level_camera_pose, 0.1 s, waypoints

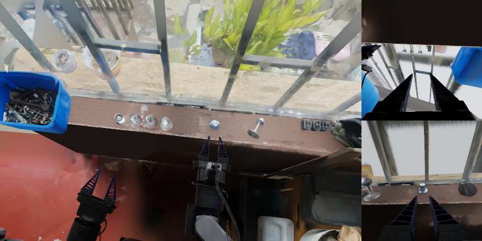R 114 1053 212, 9 0 100, 100 1 -9, 34. L -238 1032 88, 35 -10 93, -94 0 35, 49. Camera 1071, 0 97 25, 100 0 0
R528763303509500600600501491034 L441758272535490593406500535049

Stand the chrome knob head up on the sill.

R529763309509501600600500491035 L440758272535490593406500535049
